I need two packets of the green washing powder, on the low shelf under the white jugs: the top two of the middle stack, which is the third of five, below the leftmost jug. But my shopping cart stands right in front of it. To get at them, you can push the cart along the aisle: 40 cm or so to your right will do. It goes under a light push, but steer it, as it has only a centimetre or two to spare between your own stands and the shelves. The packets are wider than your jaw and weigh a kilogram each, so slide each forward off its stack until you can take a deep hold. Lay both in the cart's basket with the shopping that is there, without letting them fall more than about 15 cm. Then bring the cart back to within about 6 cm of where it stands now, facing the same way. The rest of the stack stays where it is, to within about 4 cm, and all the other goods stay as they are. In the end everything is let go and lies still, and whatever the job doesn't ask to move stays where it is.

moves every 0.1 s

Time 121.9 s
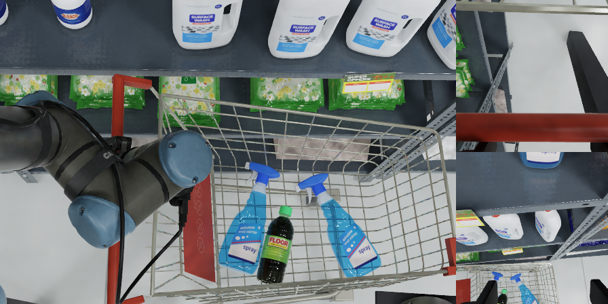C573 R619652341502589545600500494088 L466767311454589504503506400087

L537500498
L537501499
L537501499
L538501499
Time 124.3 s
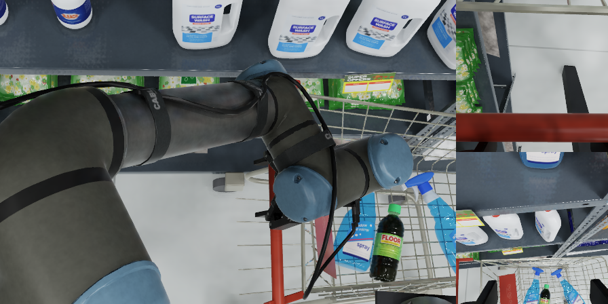C573 R619652341502589545600500494088 L533767312454589504503506400087

L503501500
hold
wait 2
L492501500
L484501501
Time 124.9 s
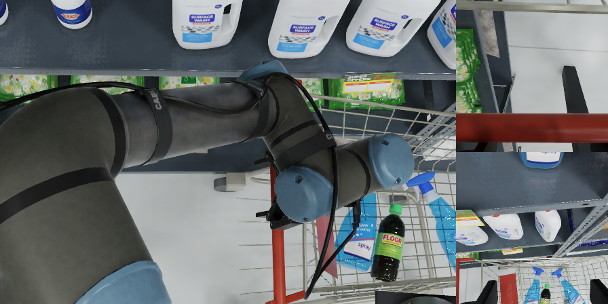C573 R619652341502589545600500494088 L532767312454589504503506400087

L465504507502502497500
L453506512504505494500
L451512518508509490500
L460516521510511487500
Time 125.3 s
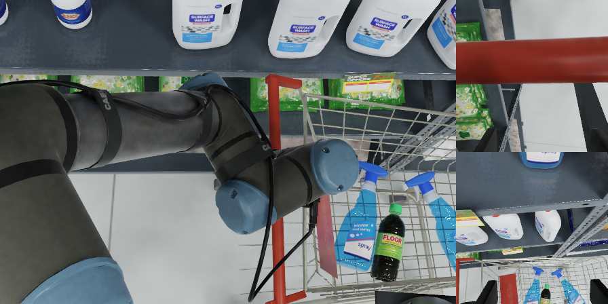C573 R619652341502589545600500494088 L517771316462592513496512401087

L472519523511513485500
L477519522511513485500
L482518520511512486500
L482517519511511487500
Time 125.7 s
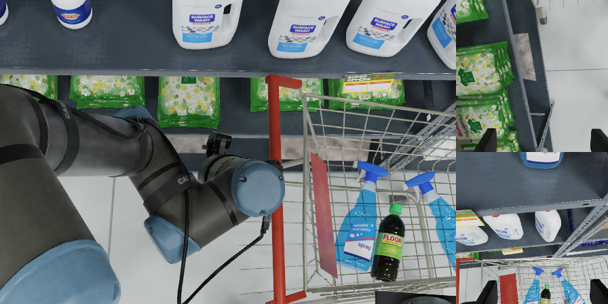C573 R619652341502589545600500494088 L509778323483593531485529405087

L483519518510510488460
L483519518510510488460
L485521518510509489460
L485522518510509489460
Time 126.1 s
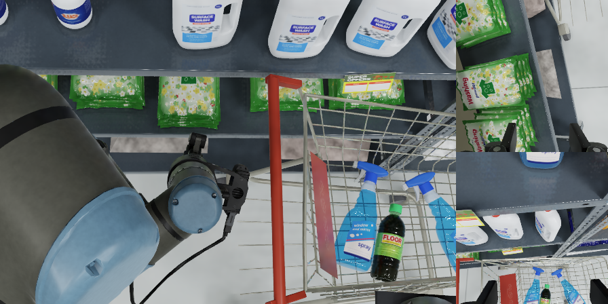C573 R619652341502589545600500494088 L503784330501589545479544413049

L488525519511508490472
L488528520511508491481
L491533522513506492500
L491537524514505492500
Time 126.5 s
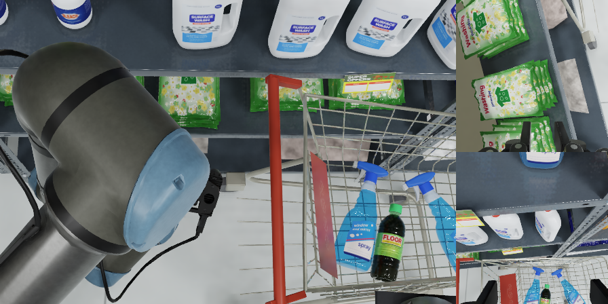C573 R619652341502589545600500494088 L499794337515580557477559423025

L495543528516502492500
L497548530516501493500
L501554532517498494500
L501558533518497495500
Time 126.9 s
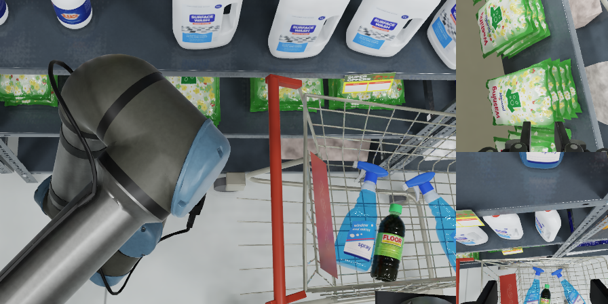C573 R619652341502589545600500494088 L498812348521565573483576437025

L502558533518497495500
L502555531518497495500
L501541523513498496500
L500528516509498498500
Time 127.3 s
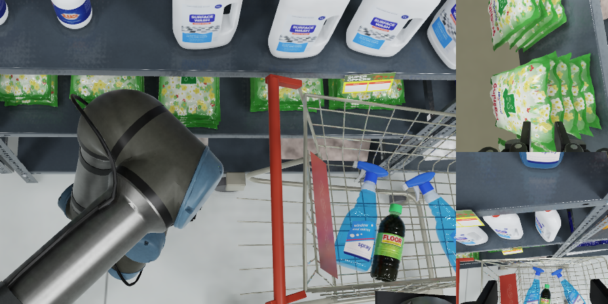C573 R619652341502589545600500494088 L499829358522548585489588454025

L499512506503500500500
L499505503
hold
hold
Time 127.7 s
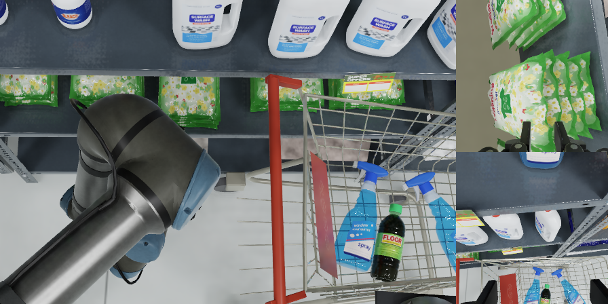C573 R619652341502589545600500494088 L499832359522546586488589455025

hold
L501502502503499499500
L502503504506499498500
L503509507512499497500
L503512509517499496500
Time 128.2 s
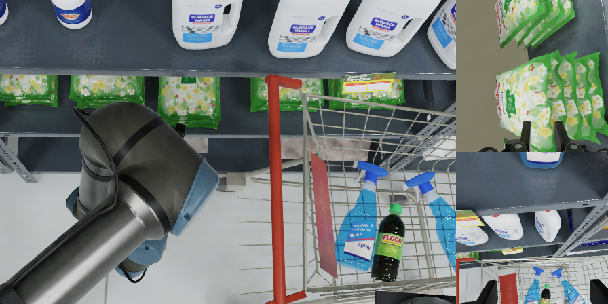C573 R619652341502589545600500494088 L500833362522537590491593464025

L504516512521498494500
L504517513522498494500
L505515516519498495500
L506513519516499496500
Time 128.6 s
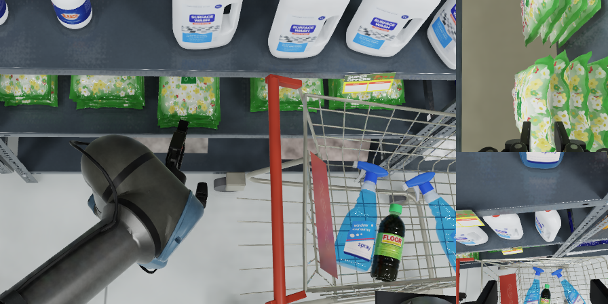C573 R619652341502589545600500494088 L502838367521511597498599489025

L505508521508499498500
L505506521503500499500
L504503517
L504501515
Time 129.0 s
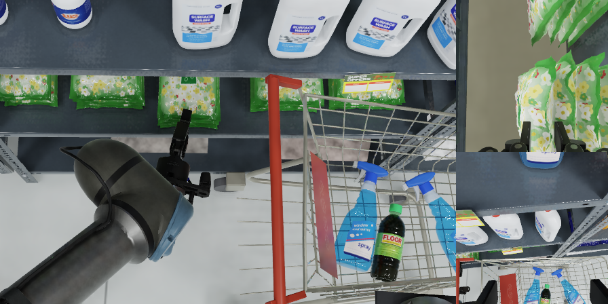C573 R619652341502589545600500494088 L503839375521505598499600495025

L501502507500500500475
L500501503500500500475
L500501500500500501476
L500501500500500501486
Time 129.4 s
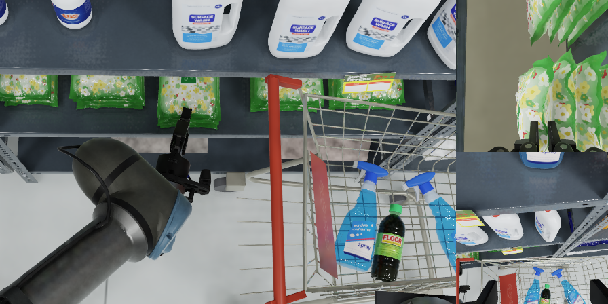C573 R619652341502589545600500494088 L503840376521506598499600494011

L500499500500500500488
L500497500500500500490
L499497496500500500490
L499498495500501500490
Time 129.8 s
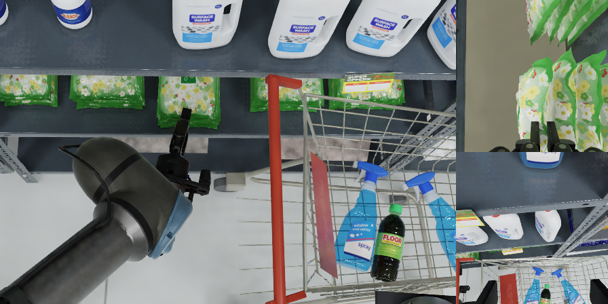C573 R619652341502589545600500494088 L503840375521506598498600494010

L497498486
L496498480500503500490
L494498472501503500490
L493498469501504500490
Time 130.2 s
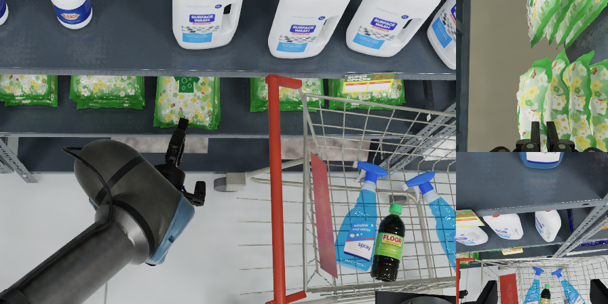C573 R619652341502589545600500494088 L501839368524505597499600495009

L493498469500504500491
L492500471499503500492
L495500480
L498499487501502500492
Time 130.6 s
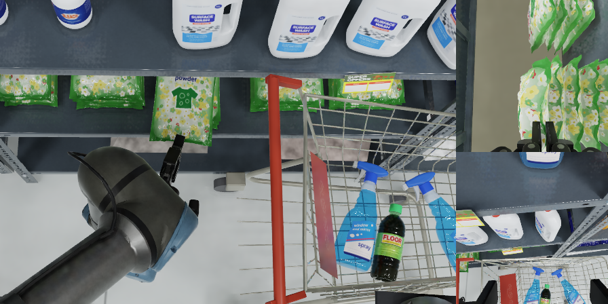C573 R619652341502589545600500494088 L499839359527506596499600494007

L498503494
L500506497
L500507499499500500540
L500505500499500500540
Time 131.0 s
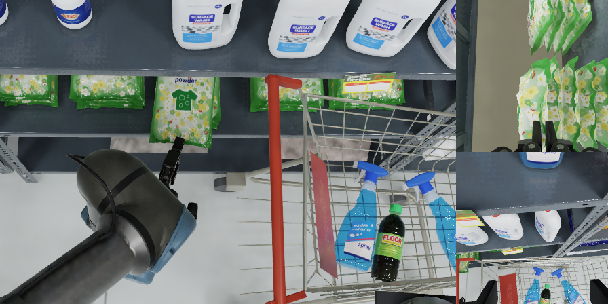C573 R619652341502589545600500494088 L499840358528505596499600495013

L499503499499500500540
L499501500500500500534
L499501499500500500522
L499501499500500500509
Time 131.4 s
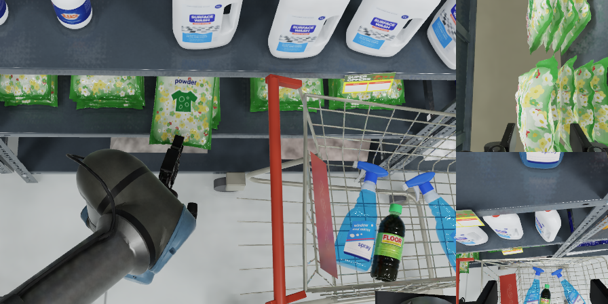C573 R619652341502589545600500494088 L499840358528505596499600495055

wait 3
L501500503500499500500
L501499507500498500500
L502498515501495500500
L503497521501494500500
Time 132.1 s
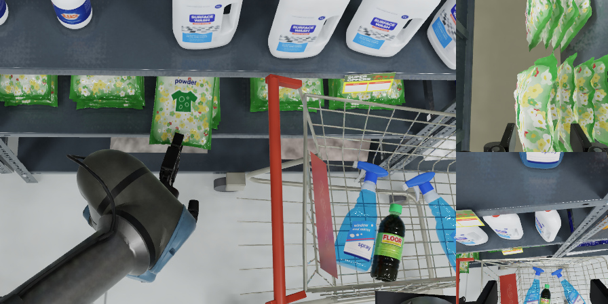C573 R619652341502589545600500494088 L499841360525505597499600495055

L504496525502492500500
L504496525501493500500
L503496520501494500500
L502498514500496500500
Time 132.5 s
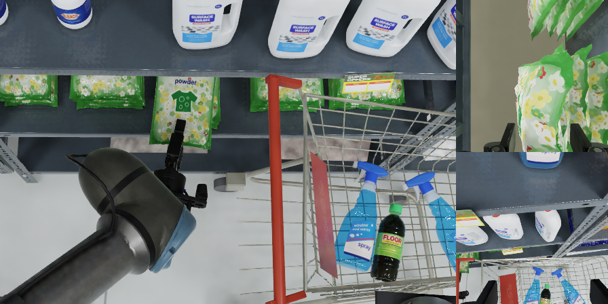C573 R619652341502589545600500494088 L500840368517504598499600496055

L502497508501498499460
L502497505501499499460
L501498502500500500460
L500500501500500500463
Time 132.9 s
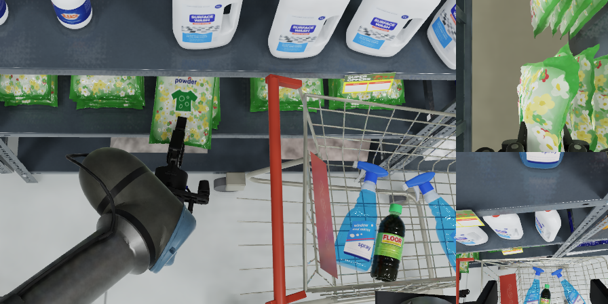C573 R619652341502589545600500494088 L500839369516503599499600497030

L500500501500500500470
L500500501500500500471
L500495500497500501471
L500491499494500502490
